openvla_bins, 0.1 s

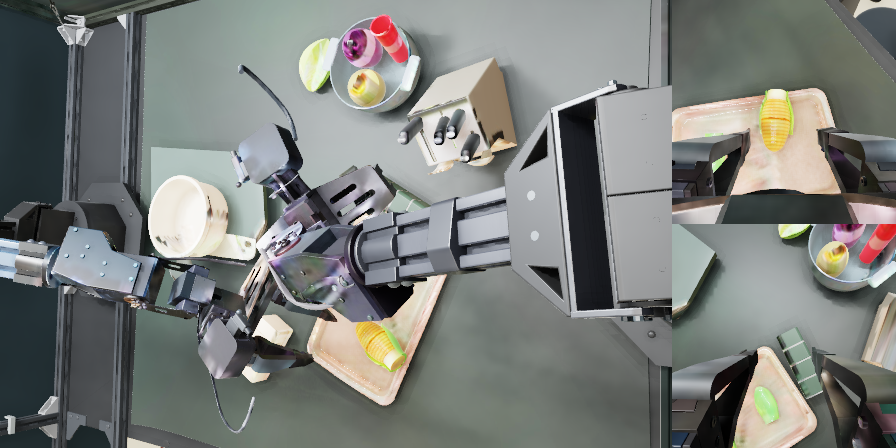R 6 -32 730, 17 -32 93, 78 -54 -32, 45. L -24 136 773, 85 36 38, -47 84 25, 54. Camera 746, -55 -5 -84

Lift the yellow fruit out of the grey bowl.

123 117 127 129 131 143 215 137 130 129 132 120 126 254
